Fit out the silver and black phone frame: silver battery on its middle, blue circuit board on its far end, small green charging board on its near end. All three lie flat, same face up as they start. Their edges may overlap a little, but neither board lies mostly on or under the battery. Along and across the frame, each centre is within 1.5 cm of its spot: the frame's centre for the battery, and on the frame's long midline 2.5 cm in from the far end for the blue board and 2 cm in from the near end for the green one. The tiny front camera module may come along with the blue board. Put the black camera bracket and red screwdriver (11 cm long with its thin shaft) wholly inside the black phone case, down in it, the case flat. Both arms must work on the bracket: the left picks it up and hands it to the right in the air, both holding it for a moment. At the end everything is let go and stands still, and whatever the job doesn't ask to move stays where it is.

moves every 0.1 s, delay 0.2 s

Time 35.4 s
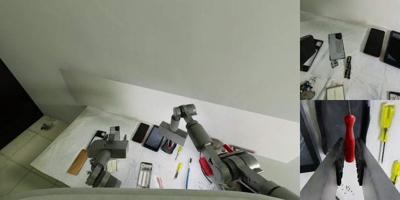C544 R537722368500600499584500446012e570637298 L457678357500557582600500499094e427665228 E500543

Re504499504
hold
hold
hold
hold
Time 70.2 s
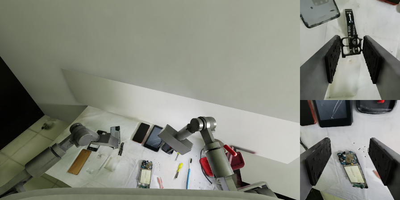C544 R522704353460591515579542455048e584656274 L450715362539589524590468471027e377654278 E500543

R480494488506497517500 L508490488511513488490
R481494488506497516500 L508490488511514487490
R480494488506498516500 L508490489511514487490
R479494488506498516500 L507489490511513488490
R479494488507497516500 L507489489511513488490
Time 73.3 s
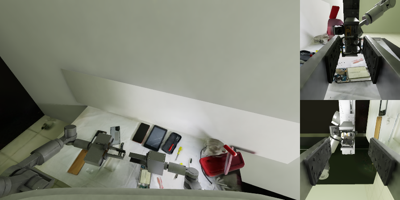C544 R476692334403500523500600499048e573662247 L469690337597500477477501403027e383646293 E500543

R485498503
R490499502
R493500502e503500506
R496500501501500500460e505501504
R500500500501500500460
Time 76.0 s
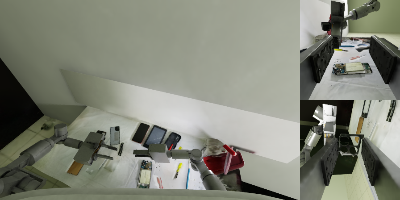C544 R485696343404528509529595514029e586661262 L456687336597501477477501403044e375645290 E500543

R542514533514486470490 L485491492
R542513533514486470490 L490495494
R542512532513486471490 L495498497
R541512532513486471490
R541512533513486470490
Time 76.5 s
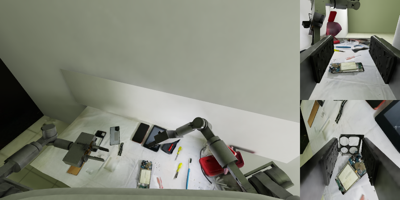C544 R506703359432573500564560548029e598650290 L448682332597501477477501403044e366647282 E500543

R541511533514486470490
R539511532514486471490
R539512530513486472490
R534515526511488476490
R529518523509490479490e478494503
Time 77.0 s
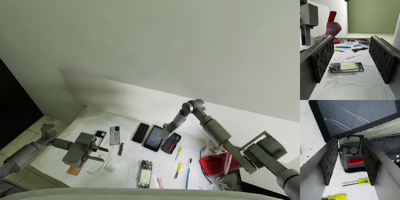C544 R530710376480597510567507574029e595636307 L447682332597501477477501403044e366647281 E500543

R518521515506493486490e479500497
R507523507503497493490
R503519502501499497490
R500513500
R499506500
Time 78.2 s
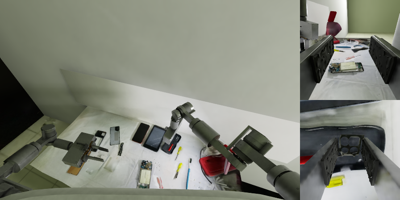C544 R541724384505598520555481581029e585633308 L447682332597501477477501403044e366647281 E500543

R500510499
R500508499
R499505500
R499503500500499500514
R500501500500499500510
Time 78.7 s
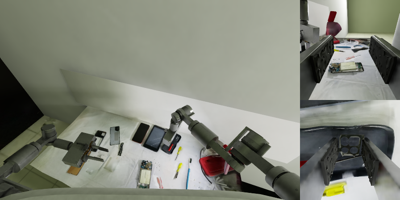C544 R540728383505598520555481581029e584634307 L447682332597501477477501403044e366647281 E500543

R500500500500500500505
hold
hold
hold
R500492500
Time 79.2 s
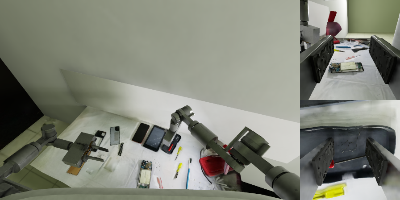C544 R540729383505598520554480582039e584634307 L447682332597501477477501403044e366647281 E500543

R500485500
R500472498
R501462496
R502463488
R502467480
R502478478e509514488
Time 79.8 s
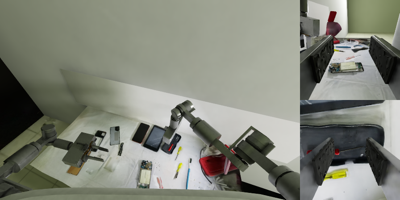C544 R539716381505598519554481582039e588634308 L447682332597501477477501403044e366647281 E500543

R502487479e504515485
R500493483
R500495489
R500498495
hold
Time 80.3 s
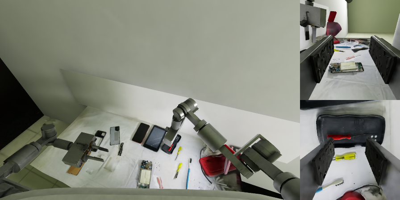C544 R539707371505598520554481582039e592639304 L447682332597501477477501403044e366647281 E500543

hold
hold
hold
hold
hold
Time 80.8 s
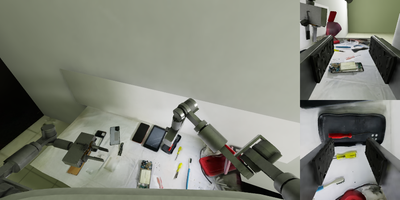C544 R539706371505598520554481582039e593639304 L447682332597501477477501403044e366647281 E500543

hold
hold
hold
hold
hold
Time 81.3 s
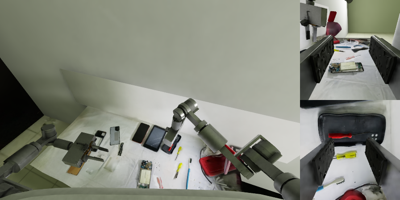C544 R539706371505598520554481582039e593639304 L447682332597501477477501403044e366647281 E500543

hold
hold
hold
hold
hold
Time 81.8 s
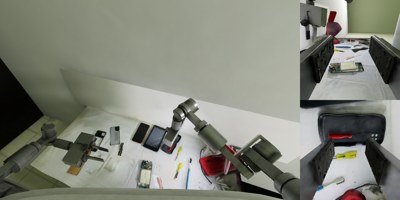C544 R539706371505598520554481582039e593639304 L447682332597501477477501403044e366647281 E500543

done
